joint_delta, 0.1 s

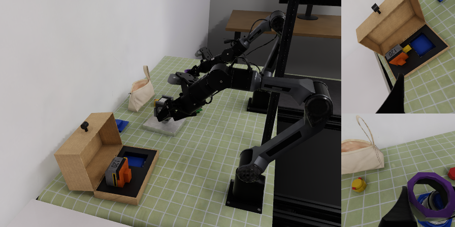R joints 4 80 -25 40 -21 -25, 349 -326 127, 84 -14 -52, -23 -97 -11, 62. L joints 0 54 -51 0 47 35, 257 307 254, 72 -2 -69, -39 -84 -39, 69. Camera 0 1059 745, 27 -81 -52, -95 -32 0

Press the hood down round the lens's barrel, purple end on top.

R482496512495477471459 L500500500500500500501
